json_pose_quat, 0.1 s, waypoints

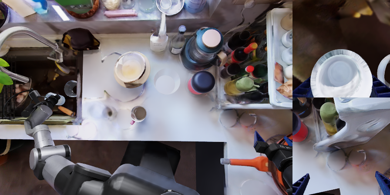R 340 -324 512, 56 10 -82, 18 -98 0, 103. L 118 741 101, 29 44 -85, 83 -55 0, 74. Camera 285 108 1149, 4 7 -100, 35 -94 -5
{"right": {"position": [0.340, -0.324, 0.512], "rotation": [0.025, -0.951, -0.084, -0.297], "gripper": 0.103}, "left": {"position": [0.118, 0.741, 0.101], "rotation": [0.130, -0.847, -0.455, -0.243], "gripper": 0.074}}

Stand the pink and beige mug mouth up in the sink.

{"right": {"position": [0.340, -0.325, 0.512], "rotation": [0.029, -0.950, -0.079, -0.299]}, "left": {"position": [0.118, 0.741, 0.100], "rotation": [0.125, -0.848, -0.454, -0.243], "gripper": 0.103}}
